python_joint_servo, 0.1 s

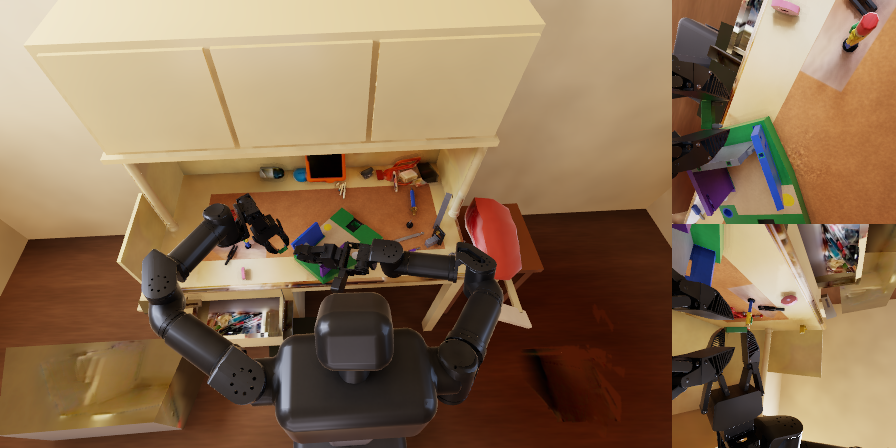R joints 104 -143 -85 -108 24 1 5, 443 147 167, 29 92 -25, 1 26 97, 32. L joints -104 55 -105 -88 -168 31 74, 484 212 151, -1 -28 -96, 49 -84 24, 33. Camera -165 36 1249, 55 -2 -83, -5 -100 -1
right.servo_j([1.819, -2.489, -1.490, -1.886, 0.416, 0.016, 0.081])
right.gripper.move(0.032)
left.servo_j([-1.823, 0.954, -1.831, -1.531, -2.936, 0.534, 1.292])
left.gripper.move(0.033)

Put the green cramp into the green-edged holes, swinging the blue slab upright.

right.servo_j([1.823, -2.505, -1.488, -1.871, 0.413, 0.019, 0.083])
right.gripper.move(0.031)
left.servo_j([-1.829, 0.937, -1.832, -1.531, -2.952, 0.533, 1.299])
left.gripper.move(0.000)
